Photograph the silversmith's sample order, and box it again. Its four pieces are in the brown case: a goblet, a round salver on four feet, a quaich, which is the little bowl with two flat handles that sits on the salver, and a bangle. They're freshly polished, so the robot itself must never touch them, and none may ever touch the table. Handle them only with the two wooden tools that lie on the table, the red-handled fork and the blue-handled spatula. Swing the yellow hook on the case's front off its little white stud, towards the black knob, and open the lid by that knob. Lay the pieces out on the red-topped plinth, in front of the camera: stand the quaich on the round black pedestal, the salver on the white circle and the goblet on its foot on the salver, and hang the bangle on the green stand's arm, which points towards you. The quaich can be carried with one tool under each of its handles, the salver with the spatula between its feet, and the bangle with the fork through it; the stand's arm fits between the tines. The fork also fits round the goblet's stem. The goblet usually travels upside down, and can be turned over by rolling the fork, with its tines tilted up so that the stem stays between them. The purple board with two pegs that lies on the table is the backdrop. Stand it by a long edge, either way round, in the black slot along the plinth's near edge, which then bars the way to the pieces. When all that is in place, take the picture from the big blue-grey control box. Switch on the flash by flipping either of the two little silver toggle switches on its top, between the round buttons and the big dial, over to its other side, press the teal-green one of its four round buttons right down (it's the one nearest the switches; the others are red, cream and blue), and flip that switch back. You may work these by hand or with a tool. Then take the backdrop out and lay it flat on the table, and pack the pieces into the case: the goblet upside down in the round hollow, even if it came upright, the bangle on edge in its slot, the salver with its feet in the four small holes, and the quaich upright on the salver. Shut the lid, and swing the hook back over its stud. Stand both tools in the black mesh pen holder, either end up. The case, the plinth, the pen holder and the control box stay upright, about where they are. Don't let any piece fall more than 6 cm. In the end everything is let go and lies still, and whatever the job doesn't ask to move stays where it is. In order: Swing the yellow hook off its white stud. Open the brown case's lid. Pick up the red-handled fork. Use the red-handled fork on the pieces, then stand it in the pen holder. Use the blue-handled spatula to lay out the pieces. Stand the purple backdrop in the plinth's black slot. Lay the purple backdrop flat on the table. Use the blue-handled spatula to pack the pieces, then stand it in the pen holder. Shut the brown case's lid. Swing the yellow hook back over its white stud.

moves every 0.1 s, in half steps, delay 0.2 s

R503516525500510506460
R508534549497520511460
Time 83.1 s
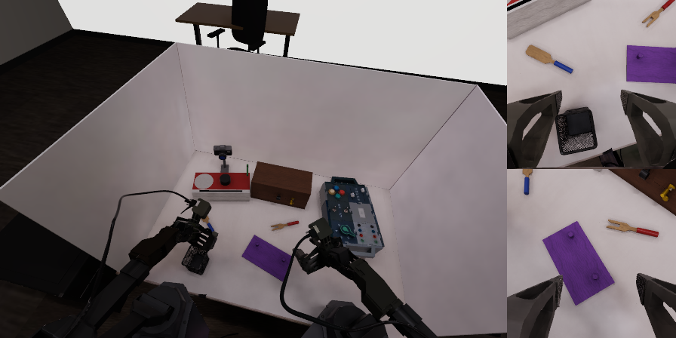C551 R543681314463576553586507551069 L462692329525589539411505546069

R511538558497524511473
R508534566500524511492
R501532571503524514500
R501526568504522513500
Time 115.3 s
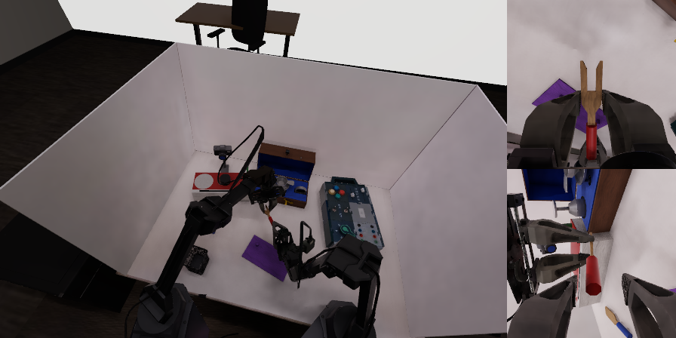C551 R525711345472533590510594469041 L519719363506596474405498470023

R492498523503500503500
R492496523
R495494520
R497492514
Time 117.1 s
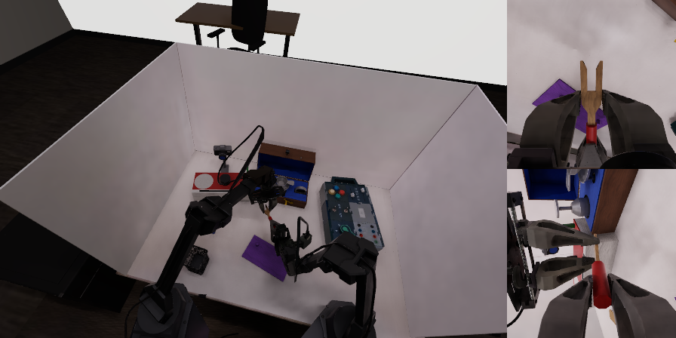C551 R524711349472532591509595470013 L519719363506597474405498470023

R500498500500500500488
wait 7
L497500500500498500523
L500500500500498500523
L499502499499500501518
hold
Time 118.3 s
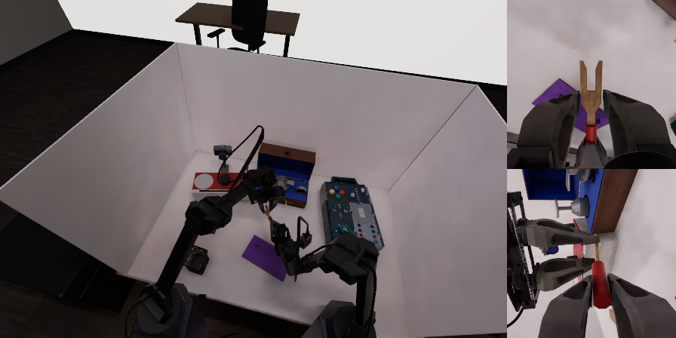C551 R524711349472532590509595469013 L519719363506596474405498470042

hold
hold
hold
L493478510503500500500
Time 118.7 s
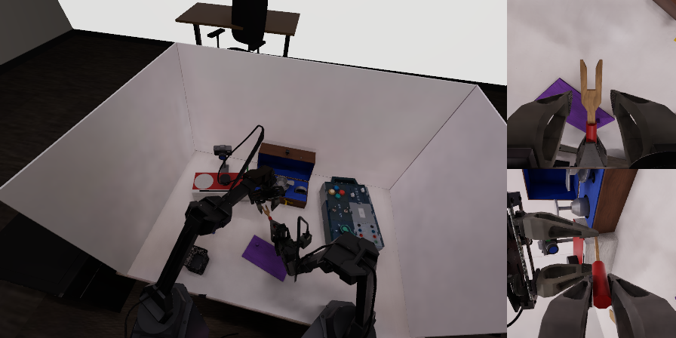C551 R524711349472532590508595469013 L519719363506596474405498470044

L486454517
R499498501 L481434523503498497500
R497498503 L478426529
R511500511506506500490 L452444526504496499500
R526502517508512500490 L431466517504496501500
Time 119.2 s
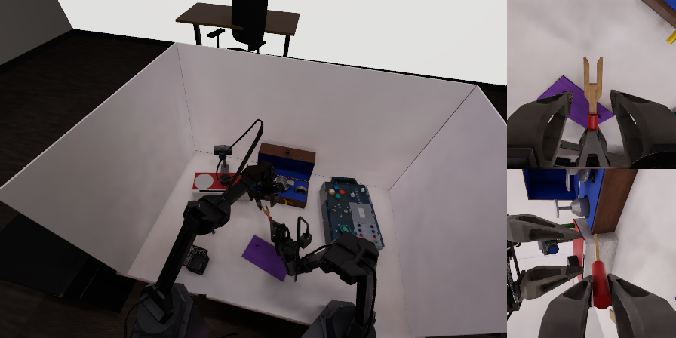C551 R524711349472532590509595469013 L517712365506597475405498470044

R533506518508514500490 L418480510506496503500
R540512522508516500490 L412498499511490511500
R546514525510520501490 L411510489516486518500
R536514518507516501490 L438512487513488515500
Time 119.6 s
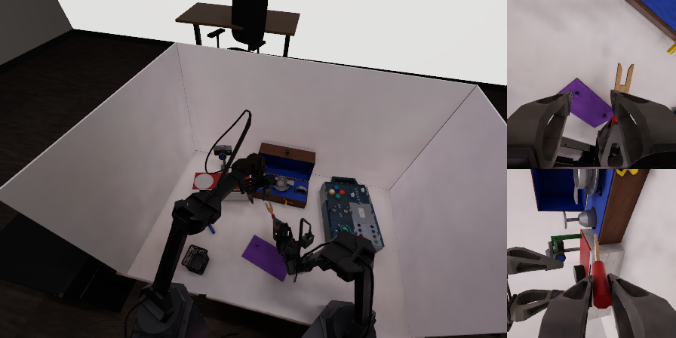C551 R528710352478526594506597475013 L504706368505598480406498466044

R544516521509518503490 L446516487514488517494
R560524525511524503490 L442524483517488520494
R561524526511526500490 L449524484517490517500
R565524527511528500490 L443524484520490517500
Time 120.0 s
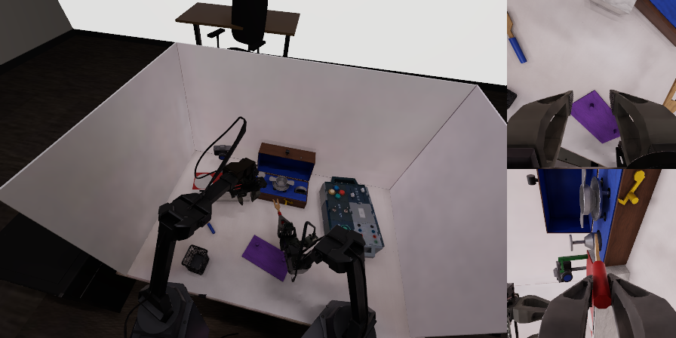C551 R537712356489519598502598481013 L493707367496599490410493457040

R567528529513528501490 L436528480522490518500
R563526524511526500490 L442524483519492515500
R560528522508524500490 L437528481520494514500
R555530520508524500490 L429532478523494514500
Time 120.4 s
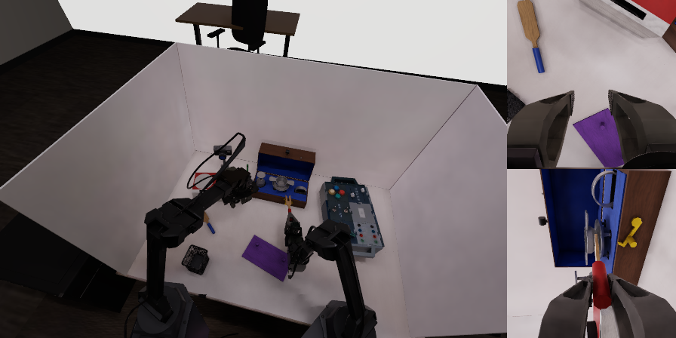C551 R546714360504512599500599488013 L485710366489599502414491450039

R554530519507522501490 L429532478523496514500
R537522511504514501490 L423534479521496512500
R520514503500508500490 L419536477520496508500
R506510500 L412540476520496508500
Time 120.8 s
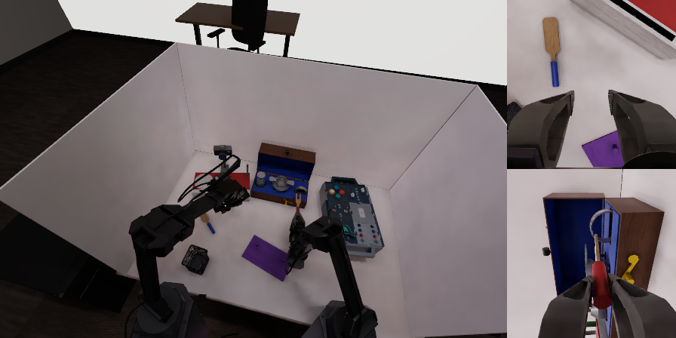C551 R555718364517507598499600494013 L474713363482597516417494445039

R501510499 L435530484511496505500
R500510497 L446546481507498504500
R500510497 L449562478504498504500
R499508499 L446570475503498503500
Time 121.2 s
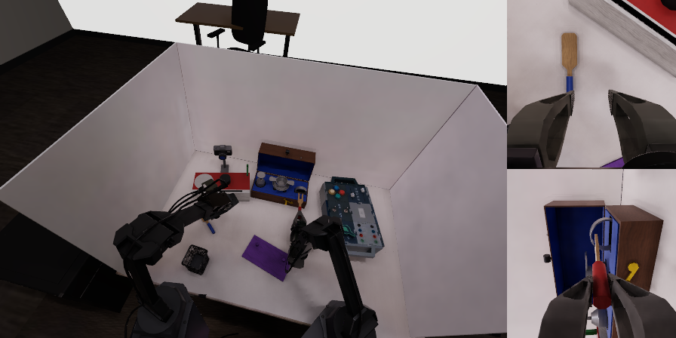C551 R557718364519506598499600494013 L462716362479594529419500441039

R500506497 L452564475500500503500
R499504499 L463566475494502506500
L474564475492502509500
L481562476490502507500
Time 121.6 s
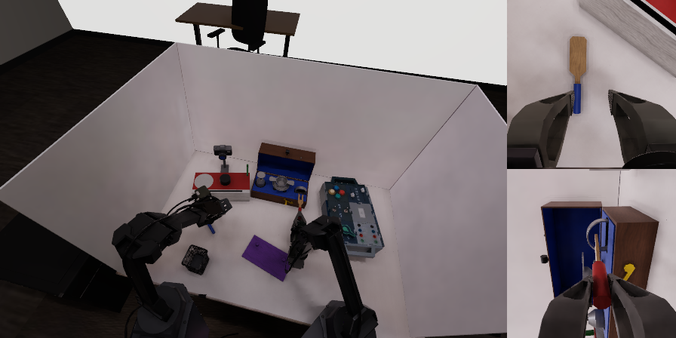C551 R557719364520507598499600493013 L456723361480592534420505440039

L483556478490502507500
L484550476492502506500
L484546476492502506500
L484544476489502506500
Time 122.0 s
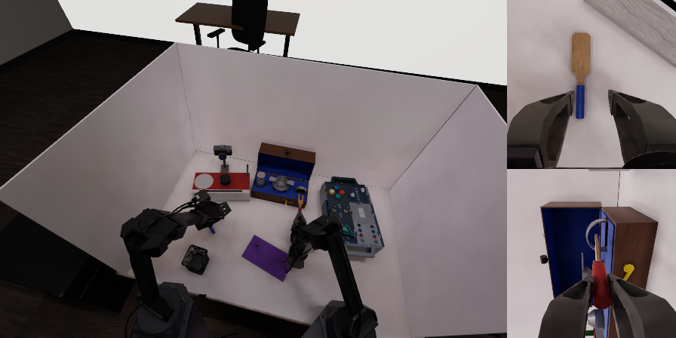C551 R557719364520507598499600493013 L455728360479592534420504440039

L483546475489502506500
L480544475490500507500
L484540476492500506500
L483534475492500506500
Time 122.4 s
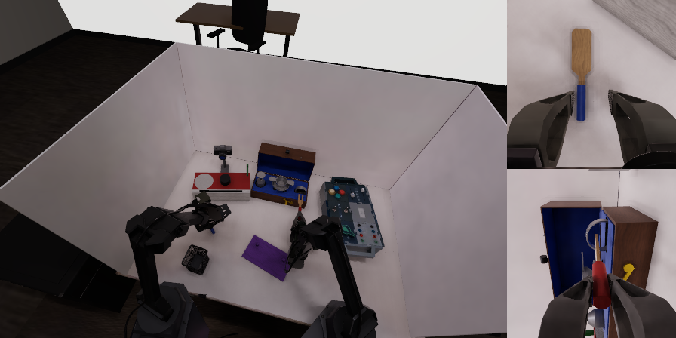C551 R557719364520507598499600493013 L455731360479592534419503441039

L484530476490500504500
L484528476489502506500
L484528476490500504500
L483528478492500506500
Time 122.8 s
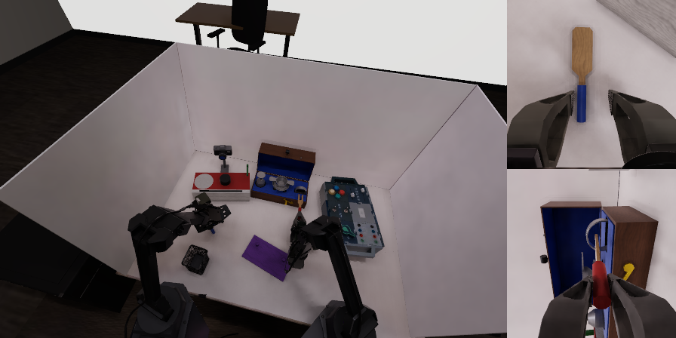C551 R557719364519507598499600493013 L455732360479592534420504440039

L483526478492500506500
L486518483493500504500
L493512490
L496506493
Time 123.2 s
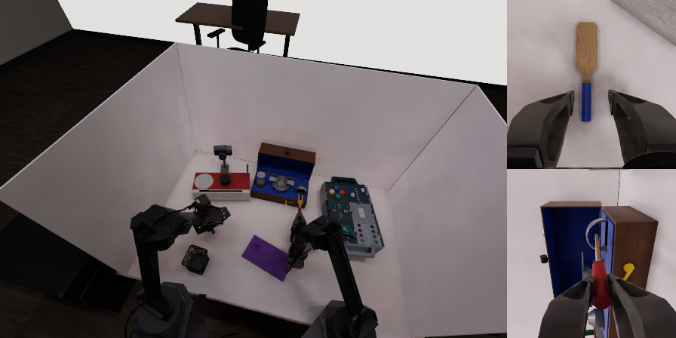C551 R557719364519507598499600493013 L453735358478592531420501440039

L499504496
hold
hold
hold
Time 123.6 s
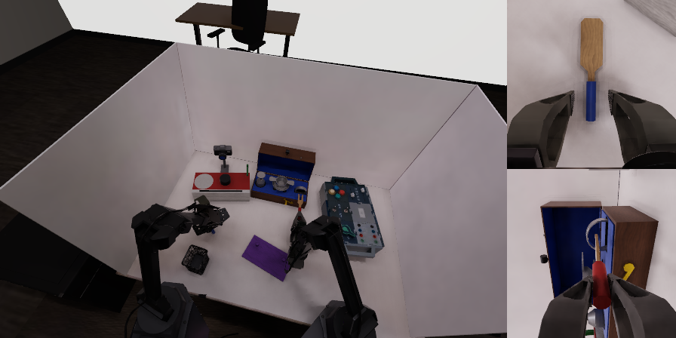C551 R557719364519507598499600493013 L453736357477593530420500440039

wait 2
R506504514
R515506528499502499490
R516508524
R520506525
R513504524
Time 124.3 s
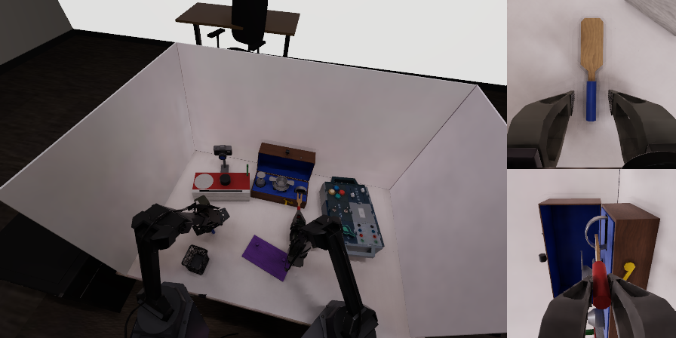C551 R557720367519507598498600493013 L453736357477593530420499440039

R512502525
R512502517
R509502514
R506500517
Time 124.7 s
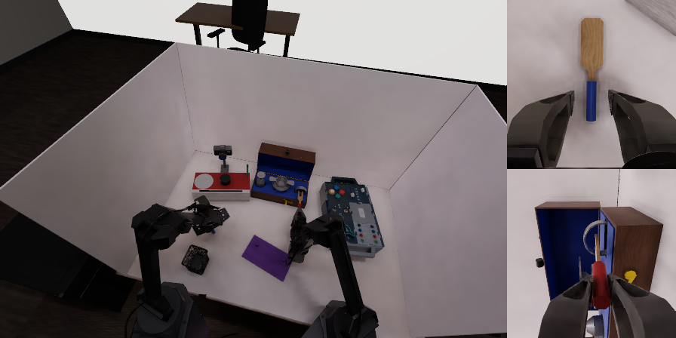C551 R558721370519507598498600493013 L453736357477593530420499440039

R506496520501500499490
R506496520
R507496518
R507498513
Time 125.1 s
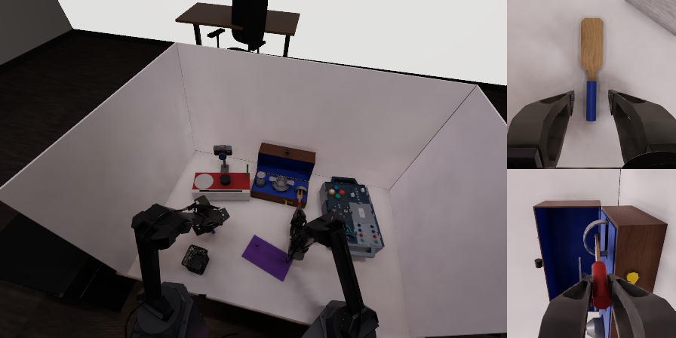C551 R558720372519507598498600493013 L453736357477593530420499440039

R507498507
R509498506
R509498506
R507498504
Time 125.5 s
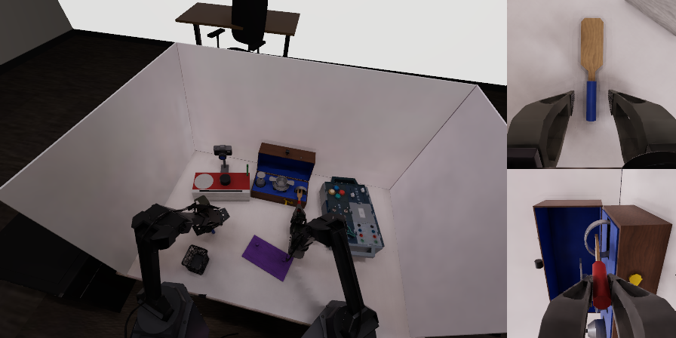C551 R558720374519507598498600493013 L453736357477593530420499440039

R507498504
R506498503
hold
hold
hold
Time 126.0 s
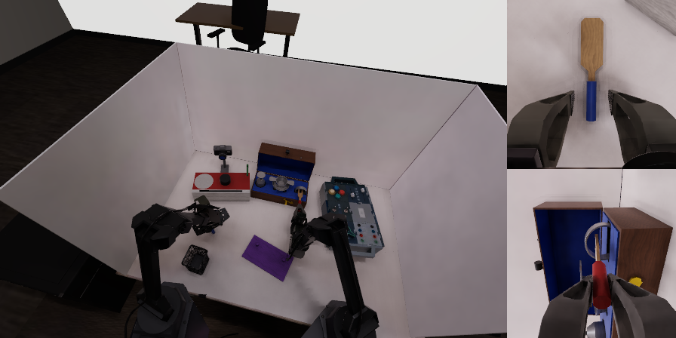C551 R559720374519507598499600493013 L453736357477593530420499440039

hold
R500492500
R501490499503500500490
R501482499
R503474497500500500490
R503460497
R504450496497500500490
R501436493
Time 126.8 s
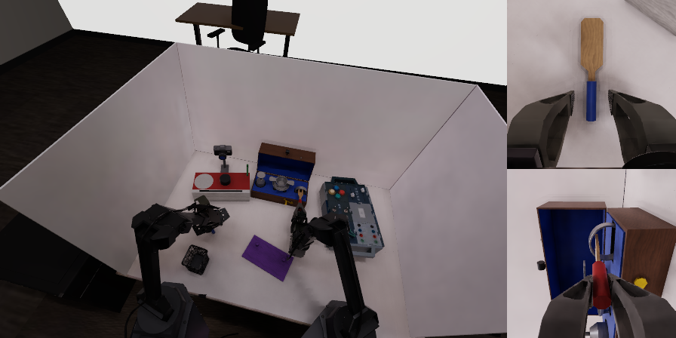C551 R559717374519507598499600493013 L453736357477593530420499440039

R500428492
R491436486
R484450482501498501490
R474458478
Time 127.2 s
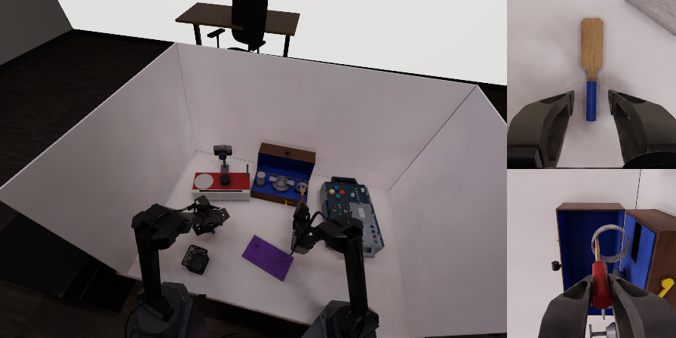C551 R559708374520508598500600492013 L453736357477593530420499440039

R470462476503496500490
R458462465501494501490
R444460454500494500490
R429460459501492501490
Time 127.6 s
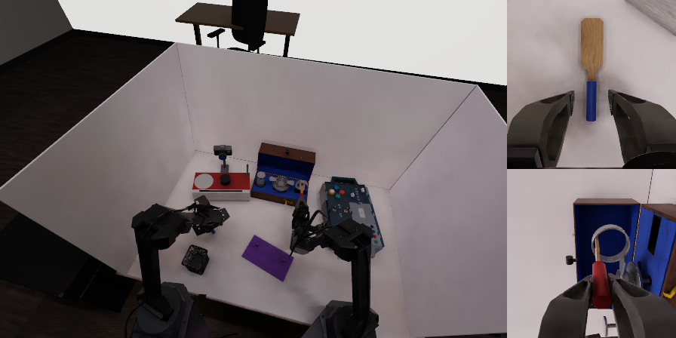C551 R555700371519506598500600494013 L453736357477593530420499440039

R422464466503492503490
R443476475501494501490
R438488487500494500490
R428498494499494501490
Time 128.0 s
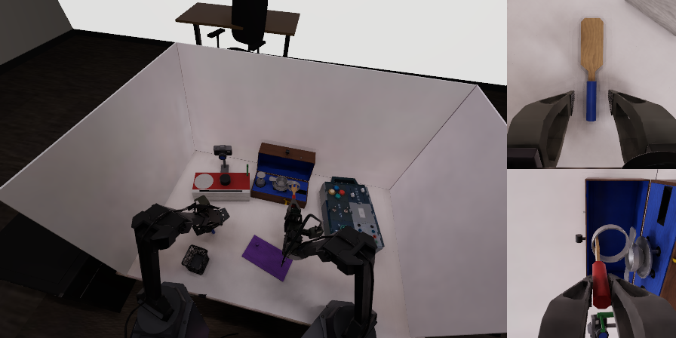C551 R544695365515506599500600494013 L453736357477593530420499440039

R441502495499494501490
R434506500499492499490
R428506508500492500490
R444506507500494500490
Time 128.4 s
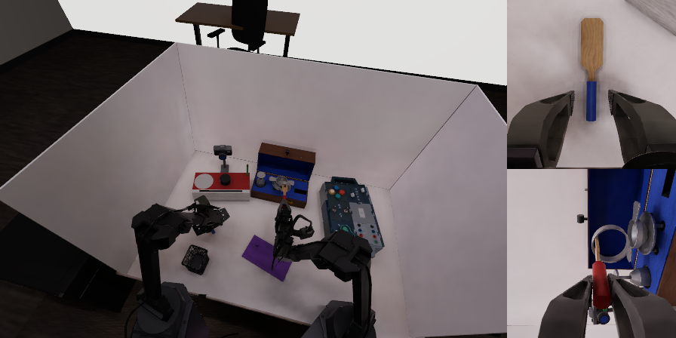C551 R534694365512506599501600494013 L453736357477593530420499440039

R435504507500490500490
R427506510500490500490
R441506507500492500490
R434504505500492500490
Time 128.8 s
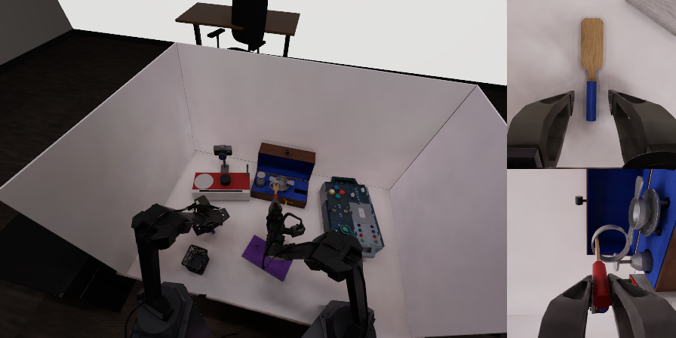C551 R526695367509506599501600494013 L453736357477593530420499440039

R425504511500492500490
R438504507500492500490
R439504505500492500490
R444502507500494503490
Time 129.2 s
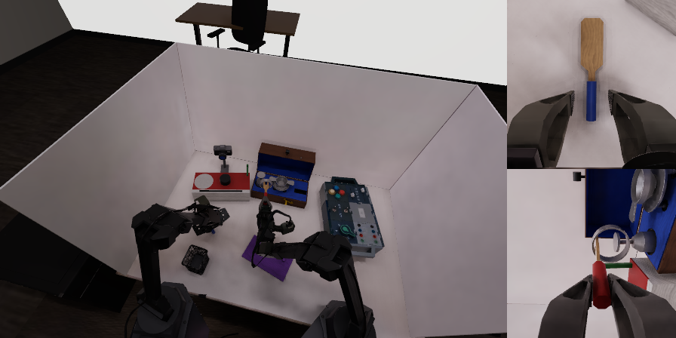C551 R514696369505506600502600494013 L453736357477593530420499440039

R441502507501492501490
R453500502501494501490
R458498501501494501490
R463496503
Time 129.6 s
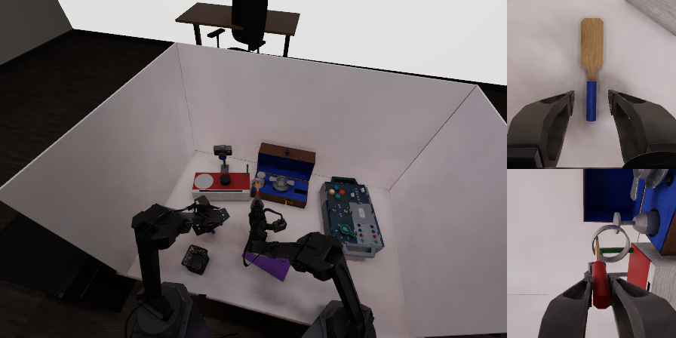C551 R507697370502506600502600494013 L453736357477593530420499440039

R463494503501494501490
R467496502
R469496500
R469496500
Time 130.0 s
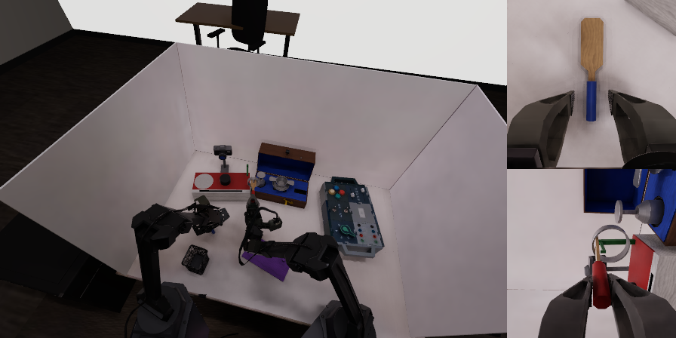C551 R503697372501506600502600494013 L453736357477593530420499440039

R467494499503496503490
R470494499503494503490
R477494498
R482494496
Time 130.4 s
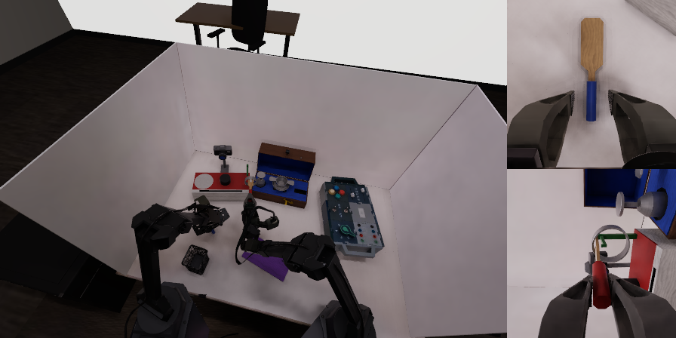C551 R500697373500506600502600494013 L453736357477593530420499440039

R484494496
R484496496
R484494496
R484494496
R487496496
